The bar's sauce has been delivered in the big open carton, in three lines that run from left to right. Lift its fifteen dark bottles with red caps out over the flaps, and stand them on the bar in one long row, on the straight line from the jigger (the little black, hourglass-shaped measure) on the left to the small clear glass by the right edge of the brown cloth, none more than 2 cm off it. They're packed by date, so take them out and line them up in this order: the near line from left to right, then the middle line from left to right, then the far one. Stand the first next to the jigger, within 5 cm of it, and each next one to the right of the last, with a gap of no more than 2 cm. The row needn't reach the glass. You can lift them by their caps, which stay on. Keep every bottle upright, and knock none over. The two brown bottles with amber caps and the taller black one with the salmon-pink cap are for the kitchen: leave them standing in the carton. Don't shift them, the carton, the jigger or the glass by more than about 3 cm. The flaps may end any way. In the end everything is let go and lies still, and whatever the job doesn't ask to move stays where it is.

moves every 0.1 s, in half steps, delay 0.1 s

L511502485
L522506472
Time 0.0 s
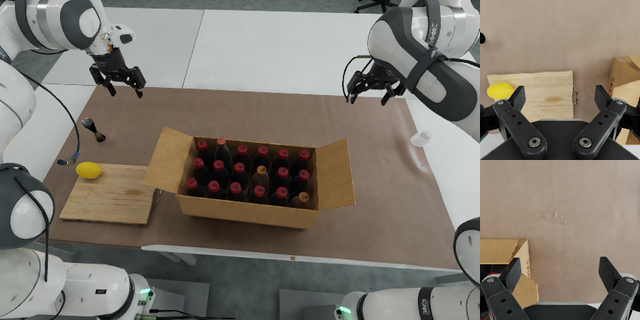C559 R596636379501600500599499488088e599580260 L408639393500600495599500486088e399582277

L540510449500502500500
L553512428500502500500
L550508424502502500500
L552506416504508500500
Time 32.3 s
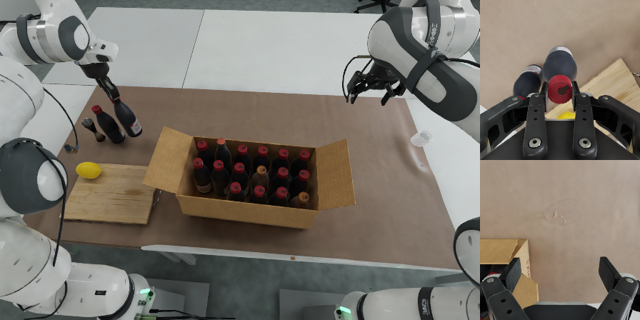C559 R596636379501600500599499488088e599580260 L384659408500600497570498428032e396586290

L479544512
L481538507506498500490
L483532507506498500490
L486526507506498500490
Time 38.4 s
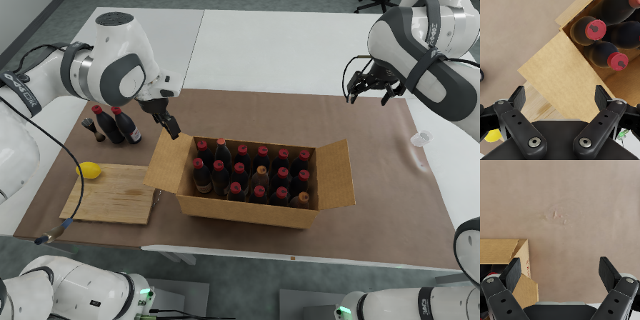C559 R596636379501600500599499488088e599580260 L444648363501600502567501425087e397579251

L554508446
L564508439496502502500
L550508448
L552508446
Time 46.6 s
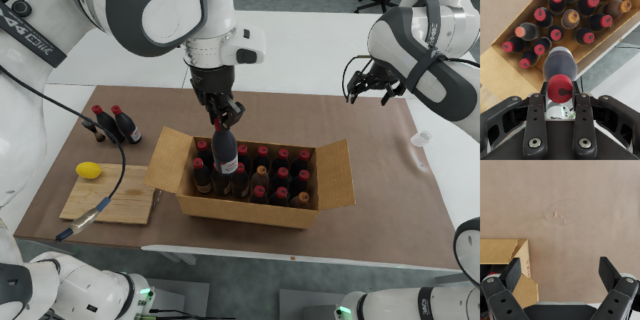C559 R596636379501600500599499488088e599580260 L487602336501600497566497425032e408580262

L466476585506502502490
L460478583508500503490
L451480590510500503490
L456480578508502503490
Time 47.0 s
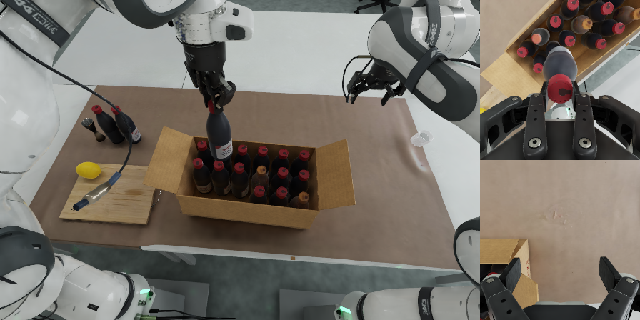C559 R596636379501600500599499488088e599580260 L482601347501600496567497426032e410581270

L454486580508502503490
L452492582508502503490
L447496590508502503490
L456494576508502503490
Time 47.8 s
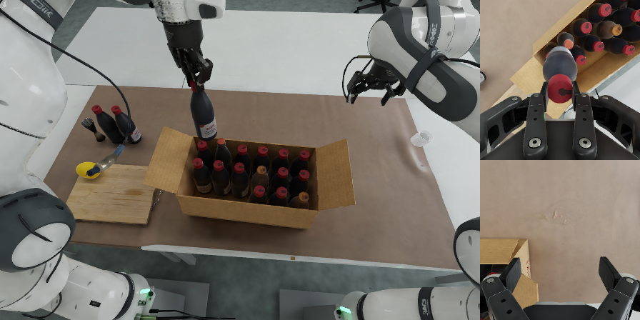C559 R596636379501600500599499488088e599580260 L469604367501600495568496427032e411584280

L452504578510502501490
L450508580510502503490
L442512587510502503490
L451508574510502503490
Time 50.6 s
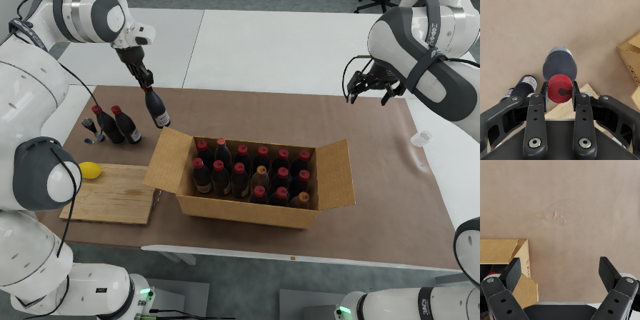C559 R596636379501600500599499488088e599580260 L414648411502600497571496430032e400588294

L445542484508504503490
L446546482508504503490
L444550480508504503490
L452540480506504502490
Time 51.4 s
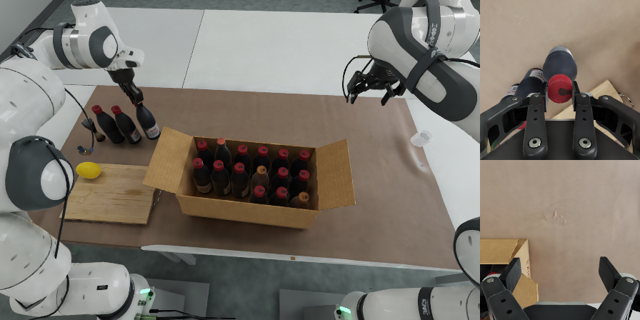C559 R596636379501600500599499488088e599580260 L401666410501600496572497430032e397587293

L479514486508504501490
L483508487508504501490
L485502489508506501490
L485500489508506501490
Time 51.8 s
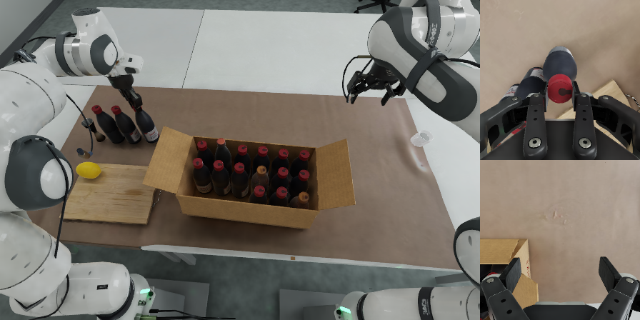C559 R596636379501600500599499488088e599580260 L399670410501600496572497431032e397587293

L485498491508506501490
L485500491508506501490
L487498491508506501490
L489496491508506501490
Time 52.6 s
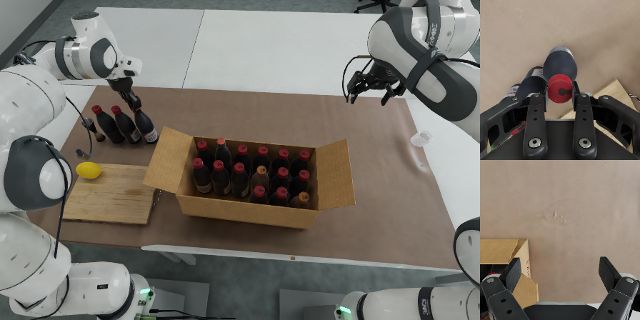C559 R596636379501600500599499488088e599580260 L397672410501600498572498430032e397587292

L493494488506504502490
L497494488
L499494492
L502494496
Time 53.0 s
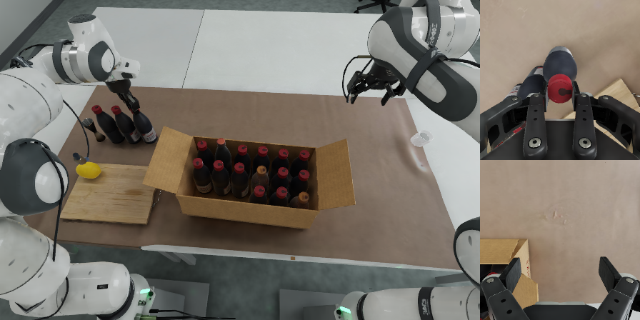C559 R596636379501600500599499488088e599580260 L396672408500600500571500429032e397586290

L504494500
L502496504
L502500506
L500500506
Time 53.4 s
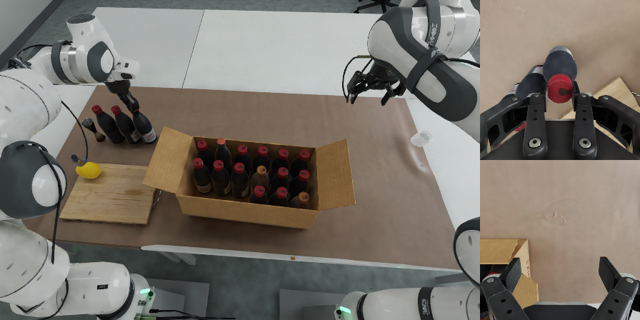C559 R596636379501600500599499488088e599580260 L396671408500600500570500429032e397585288

L498500506
L498500504
L498500504
L500500506
L500500506
L500500506498500500540
L500500506498500500540
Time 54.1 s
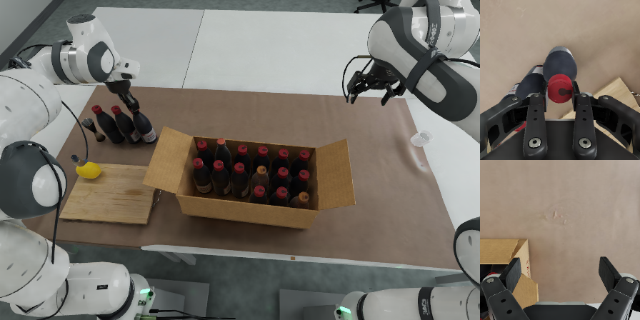C559 R596636379501600500599499488088e599580260 L396671408500600500570500429032e397585288

L500490506498500500540
L500482504498500500540
L505462492496500500537
L513444483494500500525
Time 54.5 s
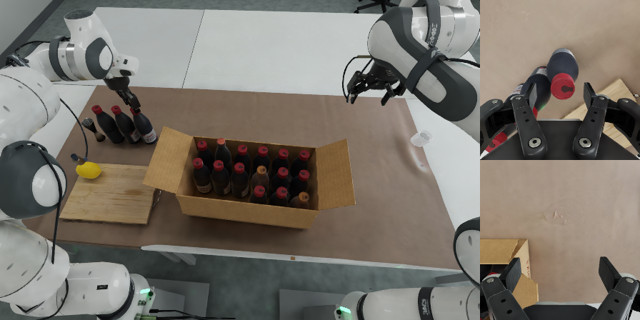C559 R596636379501600500599499488088e599580260 L396667409500600502570501429075e397585288

L533440465494500500513
L550442450
L563452437
L550472446
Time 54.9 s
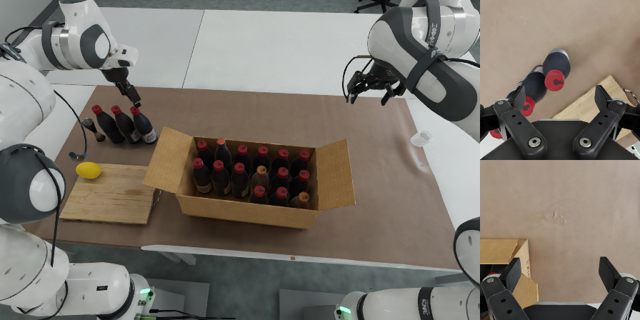C559 R596636379501600500599499488088e599580260 L402656406500600502569501427088e398584285

L552486440
L555498434496498500500
L564504423
L555508428
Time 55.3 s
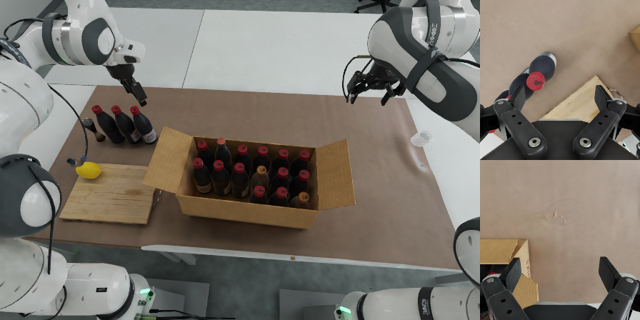C559 R596636379501600500599499488088e599580260 L411652401500600502568501427088e399583280

L558506421496496500500
L560508419496496500500
L568508415494496500500
L556512424494496498500
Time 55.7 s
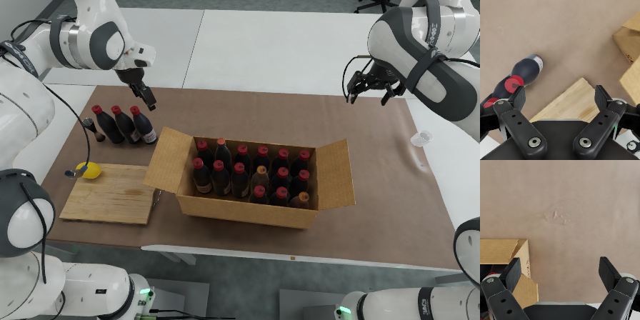C559 R596636379501600500599499488088e599580260 L420650394500600502567502426088e401581274

L558512423496496498500
L560514421496496498500
L568514417496496498500
L557514426496496498500
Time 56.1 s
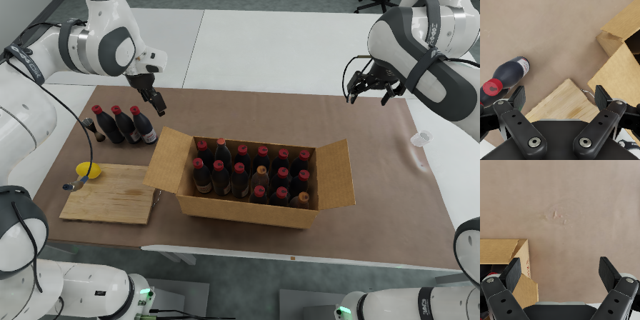C559 R596636379501600500599499488088e599580260 L430649387500600502567502426088e402580269

L558514423496496498500
L560514421496496498500
L566516417496496498500
L553516428496496500500
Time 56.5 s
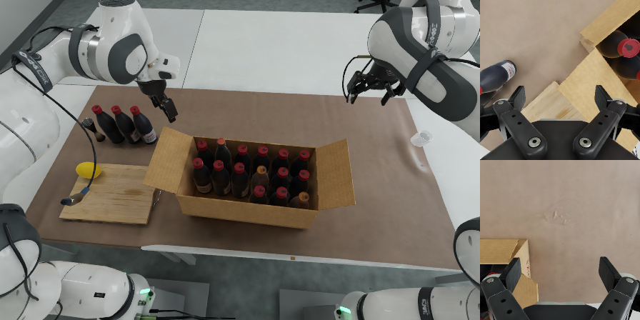C559 R596636379501600500599499488088e599580260 L440648379500600502566501425088e402579264

L555516426496496500500
L556516424496496500500
L564516419494496498500
L551516428494494500500
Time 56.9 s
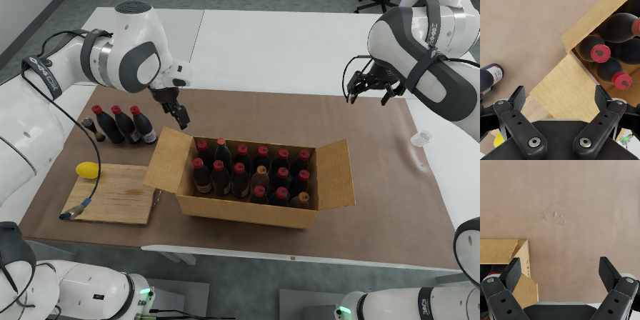C559 R596636379501600500599499488088e599580260 L450647372500600502565501424088e403579260

L551516426496494500500
L553516426496496500500
L560516419
L547518430496496500500
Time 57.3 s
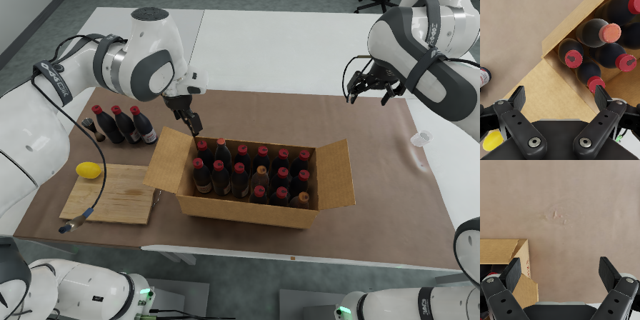C559 R596636379501600500599499488088e599580260 L460647364500600502565501424088e403579257

L549518428496496500500
L551518426496494500500
L558518421496494500500
L545518432496494500500
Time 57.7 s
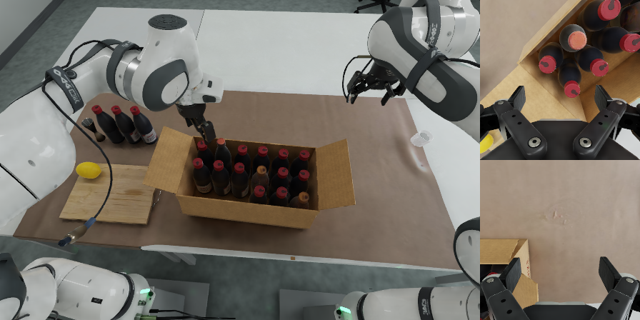C559 R596636379501600500599499488088e599580260 L470646357501600502564501423088e404579255

L547518430496496502500
L549520430496496502500
L557520426494496500500
L545520434496496500500
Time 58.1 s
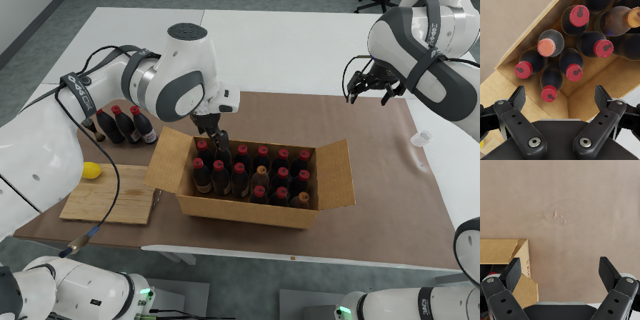C559 R596636379501600500599499488088e599580260 L480647349501600502563501423088e405579253

L545520436496496500500
L549522436496494500500
L559522431496494500500
L550522442496494500500
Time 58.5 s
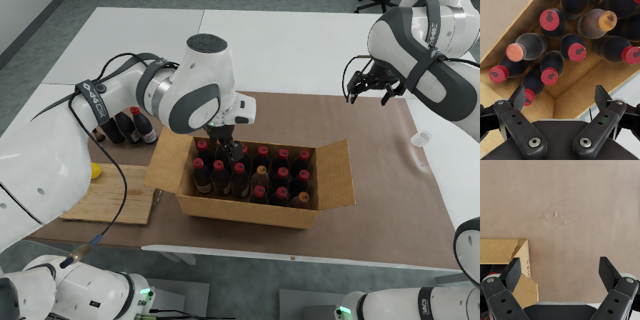C559 R596636379501600500599499488088e599580260 L489647341500600501563501422088e405579252

L554524446
L560528447
L570532443496496500500
L561532453
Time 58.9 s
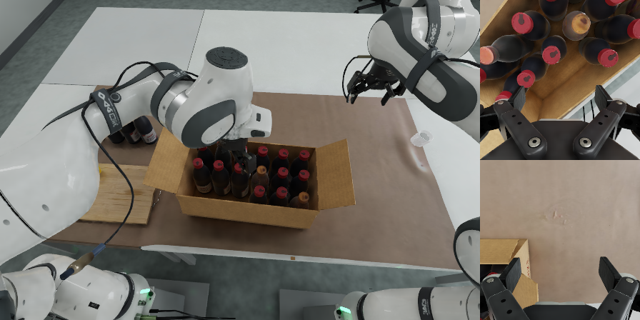C559 R596636379501600500599499488088e599580260 L497649333500600502563502422088e406580252

L563540455
L565548457496496500500
L569554455496496500500
L552546466
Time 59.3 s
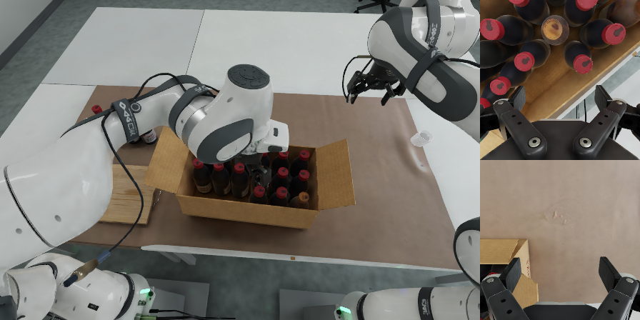C559 R596636379501600500599499488088e599580260 L506652325501600502563501422088e408580253

L536556477
L521562490
L514568495
L508570495
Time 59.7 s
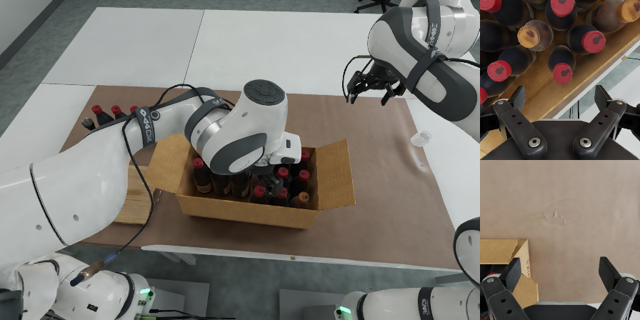C559 R596636379501600500599499488088e599580260 L512658322502600500562498422088e410580256

L502558496500496506500
L496552498502496506500
L492546501502496506500
L490546501502496506500
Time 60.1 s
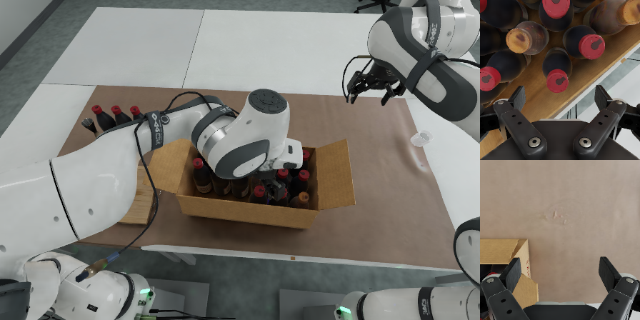C559 R596636379501600500599499488088e599580260 L514663321502600499563497422088e411580258

L490546501502496506500
L490546501502496506500
L492548501504498506500
L492546501504498506500
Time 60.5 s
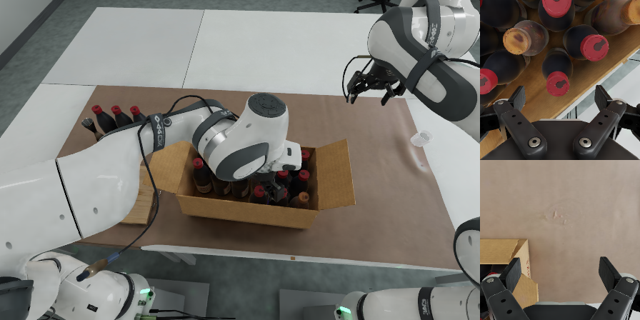C559 R596636379501600500599499488088e599580260 L513665321502600498563497422088e411580259

L490540499504496506500
L490534499502496506500
L490530501502496506500
L490528501502496506500
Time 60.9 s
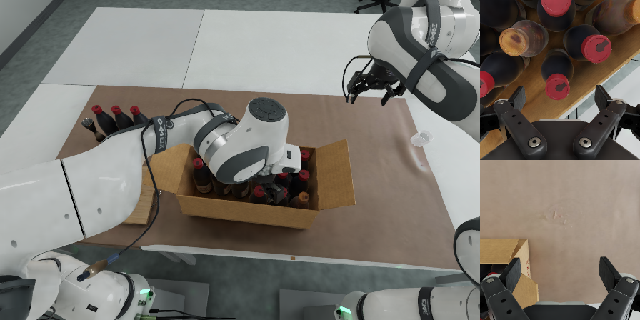C559 R596636379501600500599499488088e599580260 L513667321502600499563498422088e411580259

L490526501502496506500
L490526501502496506500
L492524501
L496516500
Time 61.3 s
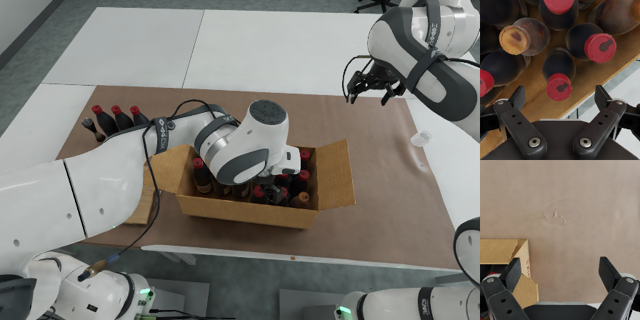C559 R596636379501600500599499488088e599580260 L513669321500600499564499423088e412580259

L498508500
hold
L498498502
L498496502
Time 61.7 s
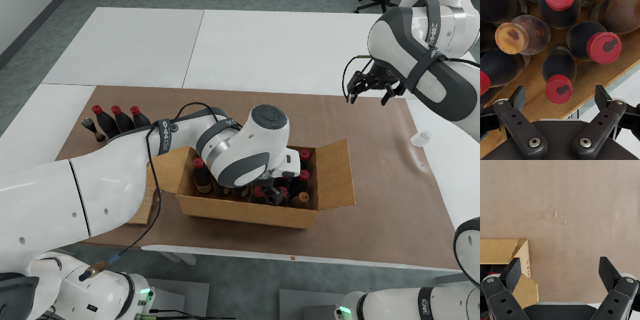C559 R596636379501600500599499488088e599580260 L512671321500600499564500423088e412580260

L498496502
L498496502
L498496502
hold
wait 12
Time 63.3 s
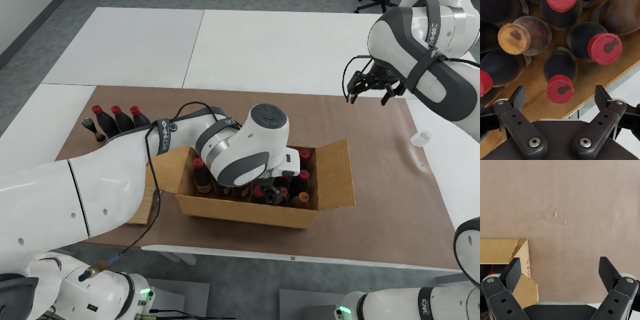C559 R596636379501600500599499488088e599580260 L512670321500600500564500423088e412580259

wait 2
L498502498500502500460
L498502498500502500460
L498502498500502500460
L498502498500502500460
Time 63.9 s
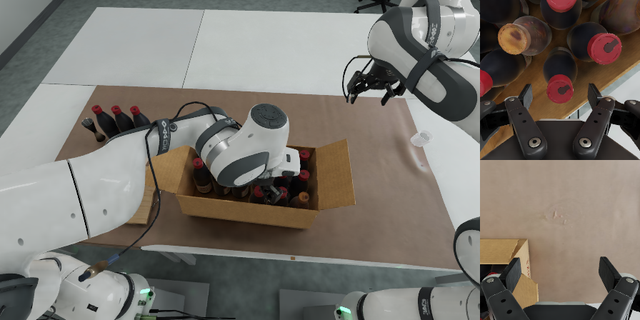C559 R596636379501600500599499488088e599580260 L512670321500600500564500423058e412580259

L498502500500502500460
L498502500500500500460
L498502500500500500462
L498502500500500500468
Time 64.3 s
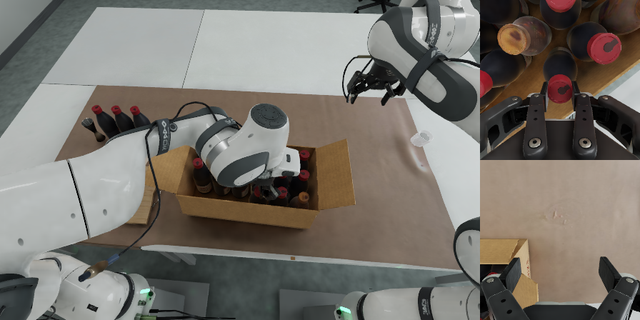C559 R596636379501600500599499488088e599580260 L512670321500600500564500423032e412580259

L498502500500500500468
L498502500500500500468
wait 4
L498486498
L498470498
L498432498
L500396500
L506354502
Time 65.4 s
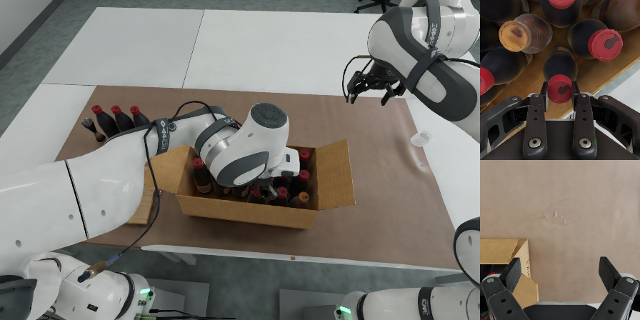C559 R596636379501600500599499488088e599580260 L511667321498600500563501423032e411580258

L510326501
L512314501
L514314501498498494490
L514318501496498494490
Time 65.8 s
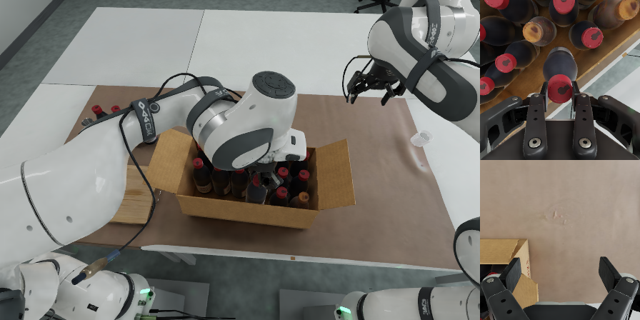C559 R596636379501600500599499488088e599580260 L511644321498600502563503423032e410580256

L514322501496496494490
L509328511496496496490
L508332523496494496490
L493354561496494496490
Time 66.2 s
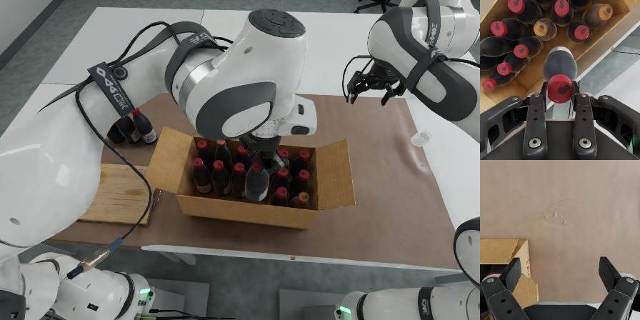C559 R596636379501600500599499488088e599580260 L509619319499600503563503422032e411580258

L483374590494492496490
L474412606492492497490
L470440611492494497490
L468460609494496496490
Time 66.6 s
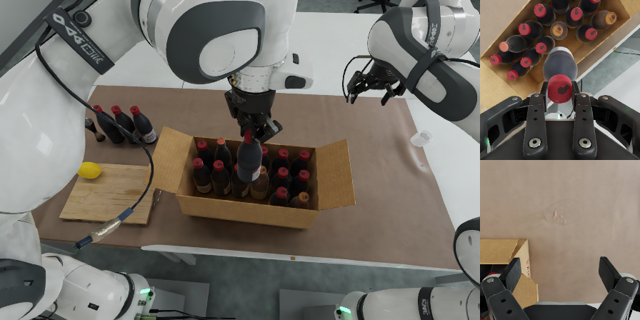C559 R596636379501600500599499488088e599580260 L503604330498600502565503424032e414581266

L480472580496498496490
L476478574
L468480575
L458482585
